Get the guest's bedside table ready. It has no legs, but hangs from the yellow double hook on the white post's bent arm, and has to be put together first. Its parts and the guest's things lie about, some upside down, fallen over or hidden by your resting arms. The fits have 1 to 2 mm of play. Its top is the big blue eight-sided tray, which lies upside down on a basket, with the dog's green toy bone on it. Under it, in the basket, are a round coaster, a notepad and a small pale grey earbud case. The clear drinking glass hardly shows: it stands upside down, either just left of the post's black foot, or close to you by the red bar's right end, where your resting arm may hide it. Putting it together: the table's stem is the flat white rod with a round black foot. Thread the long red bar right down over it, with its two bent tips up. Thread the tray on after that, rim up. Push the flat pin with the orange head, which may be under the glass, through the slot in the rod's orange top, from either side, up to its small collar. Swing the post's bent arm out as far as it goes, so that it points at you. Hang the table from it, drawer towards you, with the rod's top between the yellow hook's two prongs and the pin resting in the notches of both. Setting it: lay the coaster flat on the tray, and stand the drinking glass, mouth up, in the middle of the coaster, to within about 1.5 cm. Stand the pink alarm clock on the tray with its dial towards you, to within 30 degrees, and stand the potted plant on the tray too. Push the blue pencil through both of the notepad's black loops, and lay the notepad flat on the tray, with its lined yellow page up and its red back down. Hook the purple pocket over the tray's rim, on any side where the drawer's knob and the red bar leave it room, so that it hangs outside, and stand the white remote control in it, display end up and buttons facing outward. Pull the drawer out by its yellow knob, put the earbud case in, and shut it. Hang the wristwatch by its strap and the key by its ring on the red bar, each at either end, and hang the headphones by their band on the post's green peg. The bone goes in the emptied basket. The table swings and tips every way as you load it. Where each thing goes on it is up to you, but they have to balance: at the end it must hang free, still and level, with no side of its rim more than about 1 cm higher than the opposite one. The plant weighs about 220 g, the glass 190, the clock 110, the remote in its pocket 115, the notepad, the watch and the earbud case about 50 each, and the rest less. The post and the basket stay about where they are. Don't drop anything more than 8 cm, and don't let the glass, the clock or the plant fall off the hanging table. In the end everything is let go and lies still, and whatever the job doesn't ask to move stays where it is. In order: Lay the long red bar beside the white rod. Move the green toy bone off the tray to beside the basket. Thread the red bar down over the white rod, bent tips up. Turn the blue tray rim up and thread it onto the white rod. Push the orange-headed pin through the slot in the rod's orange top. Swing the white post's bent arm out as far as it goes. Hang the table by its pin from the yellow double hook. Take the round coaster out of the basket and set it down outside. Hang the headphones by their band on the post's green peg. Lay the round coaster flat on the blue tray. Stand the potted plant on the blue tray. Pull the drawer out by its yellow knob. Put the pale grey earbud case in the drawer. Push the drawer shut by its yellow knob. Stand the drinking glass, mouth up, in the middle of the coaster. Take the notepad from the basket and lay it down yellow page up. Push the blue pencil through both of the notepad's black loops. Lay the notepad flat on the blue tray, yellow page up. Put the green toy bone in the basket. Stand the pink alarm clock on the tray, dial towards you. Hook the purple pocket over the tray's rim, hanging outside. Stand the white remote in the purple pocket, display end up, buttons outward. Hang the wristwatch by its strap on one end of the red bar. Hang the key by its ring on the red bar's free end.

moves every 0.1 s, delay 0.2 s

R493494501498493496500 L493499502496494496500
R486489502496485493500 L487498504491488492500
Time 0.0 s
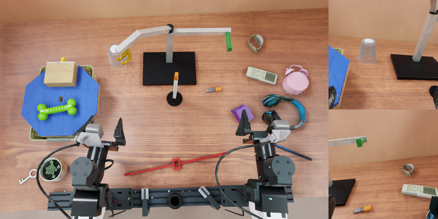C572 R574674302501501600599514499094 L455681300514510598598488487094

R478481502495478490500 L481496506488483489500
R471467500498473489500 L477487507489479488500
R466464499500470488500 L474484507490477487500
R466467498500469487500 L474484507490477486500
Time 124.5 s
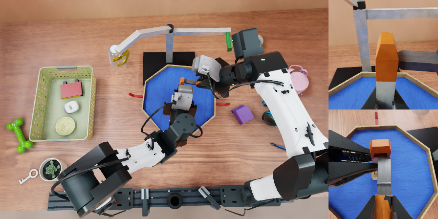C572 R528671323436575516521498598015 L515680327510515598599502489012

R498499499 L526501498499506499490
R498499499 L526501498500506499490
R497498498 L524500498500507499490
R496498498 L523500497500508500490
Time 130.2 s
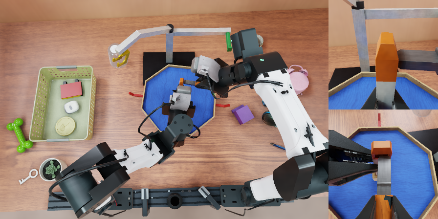C572 R527671323435575515520498598015 L515680327512515598599502487012

R498499500 L526499499500505500490
R499499501 L524499499500505499490
L520500500500504500490
L519500500500504500490
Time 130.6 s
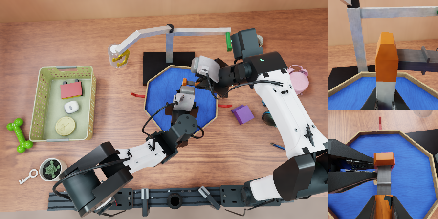C572 R527671322435574514520499598015 L517681326513515598599502487012

L519500500500504500490
L518500500500504500490
L514500500500503500490
L508500501
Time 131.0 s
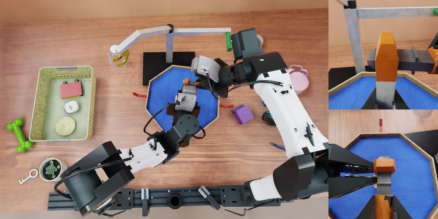C572 R527671323434574514520499598015 L520681326515515598599502485012

L504500501
L503500501
L502500500
hold
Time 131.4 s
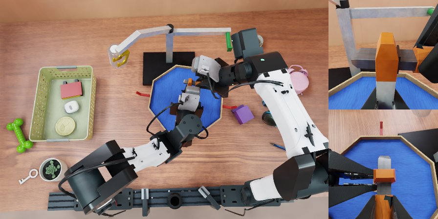C572 R527671323435574515520498598015 L522681326516515598599502484012

R499499499500500500529
R499499499500500500529
R499499499500500500522
L498501500
L498501500
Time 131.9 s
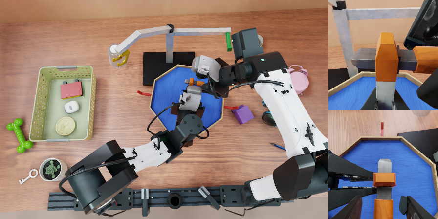C572 R527671323435574515521498598043 L523680326517515597598501483012

L498501500
L498501500
L498501500
R505491498 L493502500
R511483497 L487503500501499500490
R516472497 L484504500
R518468500503499501500 L482506498501500500490
R519470502504500501500 L479509498
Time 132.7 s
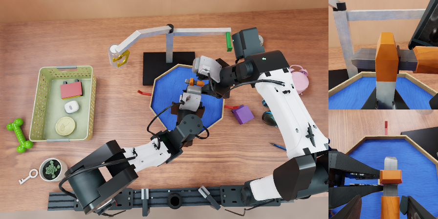C572 R529668321435575512520501598044 L523679326518513598598500482012

R513480502503499500500 L481506499
R511485502 L484504499
R511487501 L487502498
R512488502 L487502498
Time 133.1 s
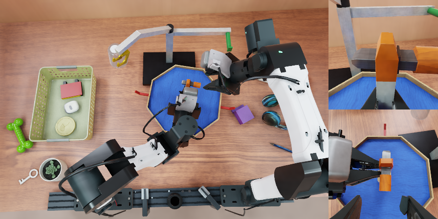C572 R532660320435575513519499598044 L520682326517514598598502482012

R511489502 L487503498
R510490502 L486504498
R509491502 L486503498
R508493502 L487503498
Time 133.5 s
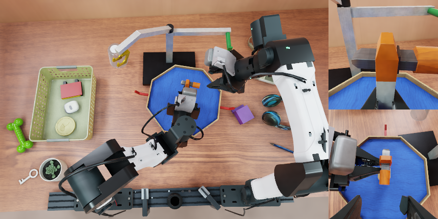C572 R535656320435575513519499598044 L520682326518513597598501482012

R507496502 L488505499
R506498502 L488507499
R506499502 L488508499
R506499502 L488510498
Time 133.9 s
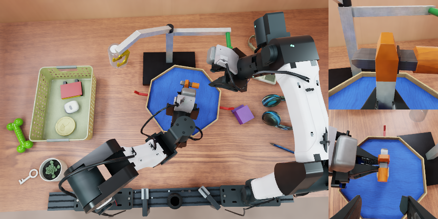C572 R535655320435575514519498598044 L519682326518512598598500482012

R506499502 L489511498
R504499502 L489510499
R502499501 L489510499
L489510499
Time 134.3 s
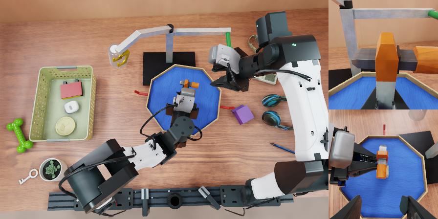C572 R536655321435575514519498598044 L519682326518512598598500482012

L491508499
L495504499
L497503499
L497503499
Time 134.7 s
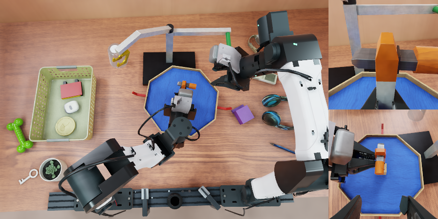C572 R537655321435575514519498598044 L517683326517512598598501482012

L498503499
L498503499
L498503499
L498503499
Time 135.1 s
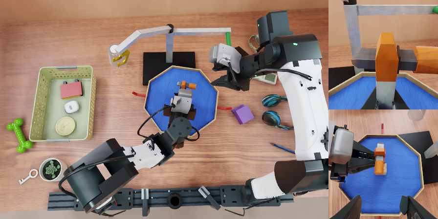C572 R537655321435575514519498598044 L517683326517512598598500482012

L498502500
L498502500
L499502499
L499502499
L499502500
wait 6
L500502500501500501539
L500502500501500501539
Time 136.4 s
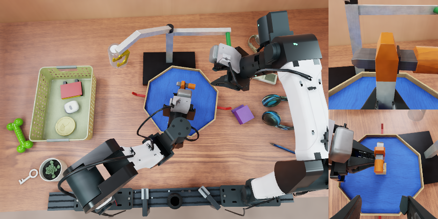C572 R537655321435575514519498598044 L516683326517512598598500483012

L500502500500500500526
L502502500
L502502500
L502502500
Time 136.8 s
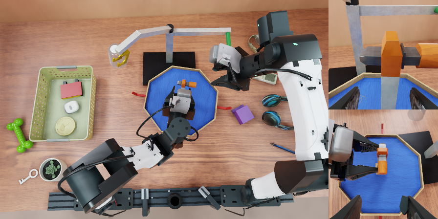C572 R537655321435575514519498598044 L516683326517512598598501483049

L502502500
L502502500
L501502500
R492495495503508503500 L500501491
R484490491506515505500 L499500483
R480490481506521507500 L495498471
R478491475504524508500 L494492463
R483503477501527508500 L493487461
R488516482498529508500 L491489462
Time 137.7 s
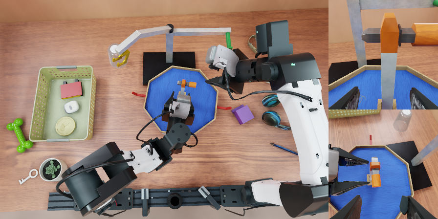C572 R532651321433567532530486594044 L515685320517513598598502482049

R493524487497529507500 L482482478500501499500
R497525491498529507500 L472475494500504499500
R501521494498525505500 L475472503501506497500
R503519496499523504500 L478473506500510498500
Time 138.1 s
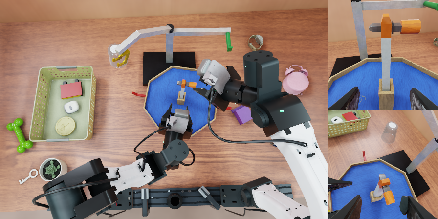C572 R524652314436556552553483583044 L510680310518514597598502481049

R503518498501522504500 L481477505499514502500
R502519496502522504500 L479472505499516502500
R505516497501519503500 L489476502500515500500
R506515498502520503500 L492476501500517500490
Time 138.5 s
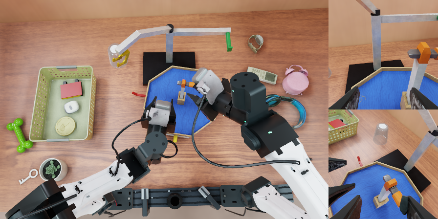C572 R521656312442551563566485574044 L498671314521515597598501478049

R506515499504520504500 L489475503500518502490
R504518497504521504500 L484465505501518500495
R508516499503519503500 L495462502504517498500
R509515499504520503508 L498459502504519498500
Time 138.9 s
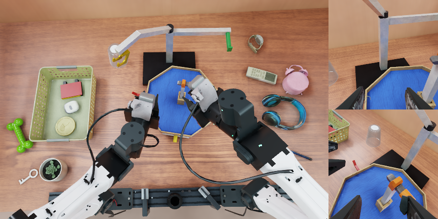C572 R518659310448547572576486564044 L488668317528520594596502471040

R508514498505521504508 L493461503503519500500
R507516496506521504500 L486455504503519500500
R510514498504519503500 L495458500505519499500
R511515499504520503500 L496458498506520499500
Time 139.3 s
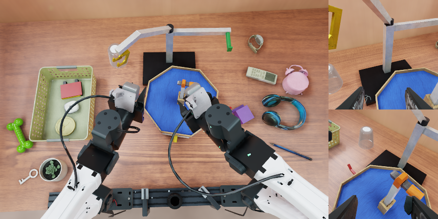C572 R516663309456541580583486553051 L479661320536523590593500463040

R509516499505521504500 L491461499504521500500
R508520497506522504500 L485457501504521500500
R511519498504519502500 L494462499505519500500
R513517497505520503500 L494468498504521501500
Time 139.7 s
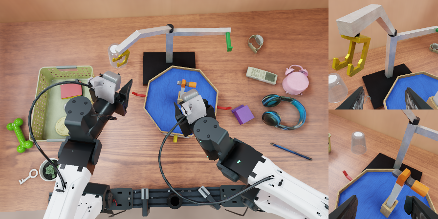C572 R514666308465536587590488541051 L470650323545521587589499454040

R511515497506520504500 L488470500503521501500
R509518494506521504500 L480464503505522502500
R512517496505519503500 L490469499506520502500
R512517494507522505500 L504476507508519502500
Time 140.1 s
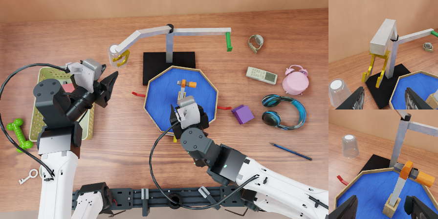C572 R512670307476531592595489529051 L462646326555525580583495444040

R511518493509525506500 L514482515507518501500
R512517492507522504500 L512487515505513501500
R514516493509524505500 L509488506505509501500
R511510493511525509500 L509484498507507501500
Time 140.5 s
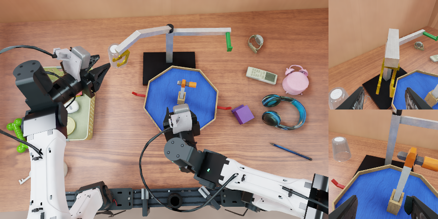C572 R510676305489526596599491514051 L460644332564525572575495435040

R509507494510522508500 L509482497507506501500
R510496501510517509500 L508484497506506501500
R511489507510513509500 L508485497505506501500
R509491508508510506500 L508484497505505501500
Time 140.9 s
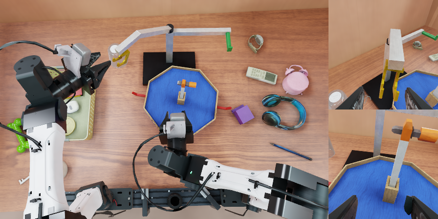C572 R511682305505522597600493497051 L461644332565524572574496433040

R510495508505508502500 L507489497504504500500
R510496508505508501500 L504495498502503500500
R509495508505507501500 L502497499
R509497508504507499500 L501498499
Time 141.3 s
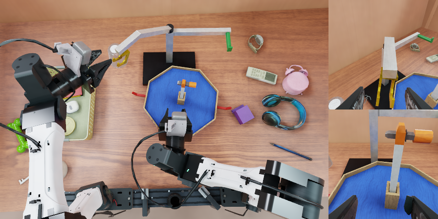C572 R511682307507519598600499493051 L462640332568522570572499430040

R509497507504507498500
R508495504503506499500
R508493501503505499500
R508492500503505500500
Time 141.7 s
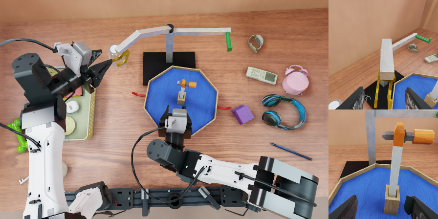C572 R511683309510517598600500490051 L463640331569521569571500429040

R508493500503505500500
R508493500504505500500
R507493500503504500500
R505495500502503500500
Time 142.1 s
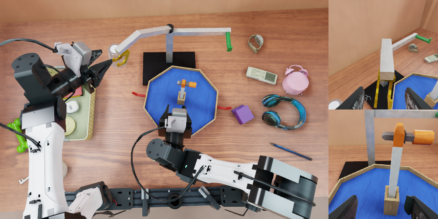C572 R512682310511516598599500489051 L463640331569521569571500429040

R504498500
R502498499
hold
hold
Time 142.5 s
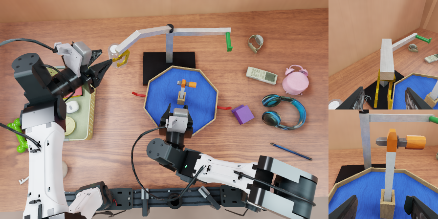C572 R513681310514514598599499486051 L463640331569521569571500429040

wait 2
R503500510 L509500508
R506502520 L518500515
R508506527 L520503520
R506514528497497494500 L515507523496496499500
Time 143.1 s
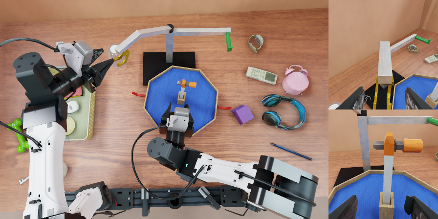C572 R514679313516512598598505483051 L467638332571519568569503427040

R503520525496495492500 L510508522496495499500
R500521522495494492500 L509507521496495499500
R498520519495494493500 L503505516497496499500
R496518518496494495500 L499504511497496499500
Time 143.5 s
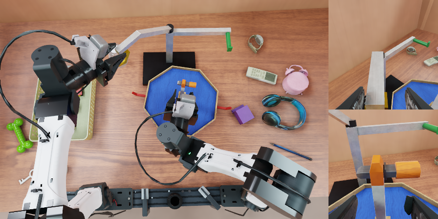C572 R518679322518512598598505481052 L473640337571520568569503427040

R494515513497494496500 L506502500498489498489
R492511507498495497500 L516501490498482498489
R491509503498495498500 L522505481496476498494
R492509502498496498500 L527505477496474497500
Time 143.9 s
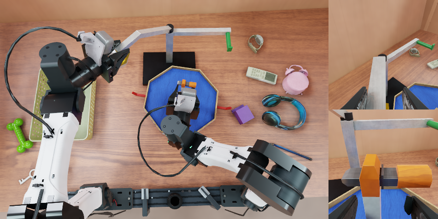C572 R519681326517513598598502482052 L476640339565520574574504433030

R492508502498496498500 L527506481497472496500
R493508502498496498500 L526506485497471496500
R494506502499497499500 L523506489497469497500
R496503502 L521507492497468497500
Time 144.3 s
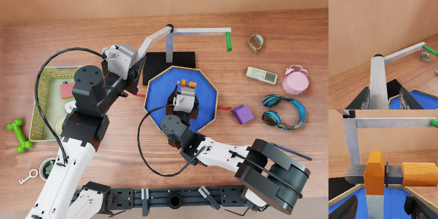C572 R518683326516514598599500484052 L489639330547520586587503451030

R498501501 L519507495498467497500
L519508499497467497500
L515509501498471498500
L510508502498475498500
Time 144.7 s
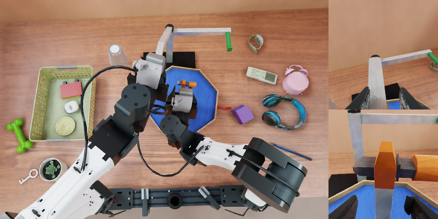C572 R517684326514514598599499486052 L500639326527520594596502472029

L507508502498479499500
L510508502498483499500
L513508501499486499500
L516508501499488498500
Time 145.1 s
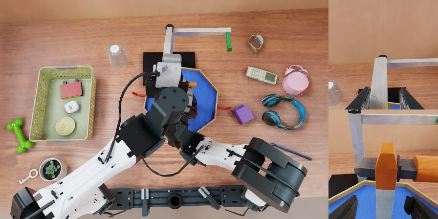C572 R517683326514514598599499486052 L505639326502520598600502497029

L511507501499492498500
L507507501499495498500
L507508500
L507508500
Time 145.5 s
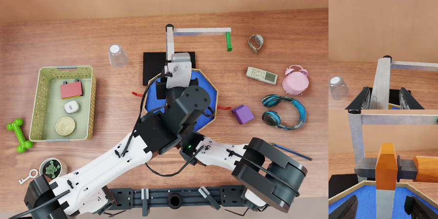C572 R517683326514514598599499486052 L507639326492519598600501508029

L505506495498502500516
L502506489498504501516
L496501482498505501509
L489498477499505501500
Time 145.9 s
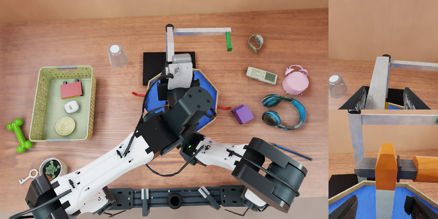C572 R517683326514514598599500486052 L509639325494520598600500506044

L489498480499504500500
L490499483
L493504486
L494503487
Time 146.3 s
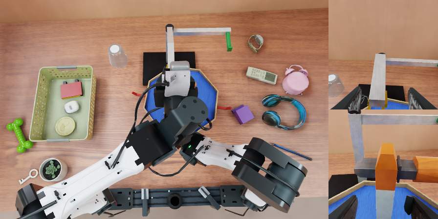C572 R517683326514514598599500486052 L508636319500520598600499501045

L492500489
L490497490
L489495491501497500500
L488493492502497500500
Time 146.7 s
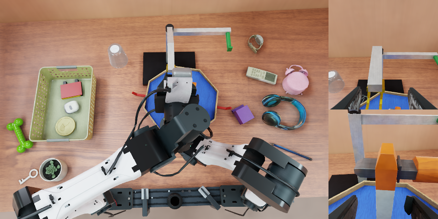C572 R517683326514514598599500486052 L509637315503522597600501497045

L488492492502497499500
L489495493501496500500
L490498496501496501500
L490498499501496500500
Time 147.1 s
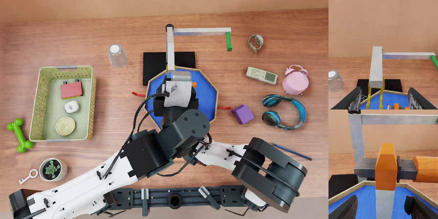C572 R517683326514514598599500486052 L509635312504522598600500496045

L490497500501496500500
L491497500501496500500
L491497500501496500500
L492497500501497500500
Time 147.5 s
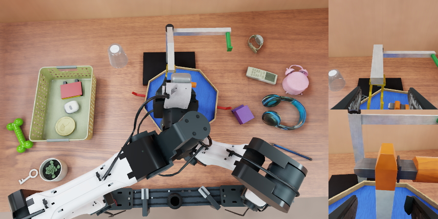C572 R517683326514514598599500486052 L508636312503522597600501497045

L494497500
L496498500
L498500501
hold
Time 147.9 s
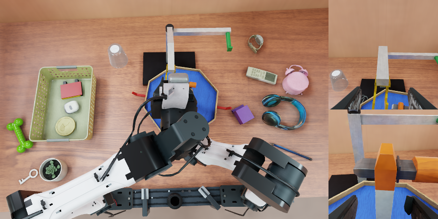C572 R517683326514514598599500486052 L506635311501521598600501499045

hold
hold
R500500500500500500460 L487501504494503501500
R500499500500500500460 L473502508487506503500
R500499500500500500470 L465503507486508500500
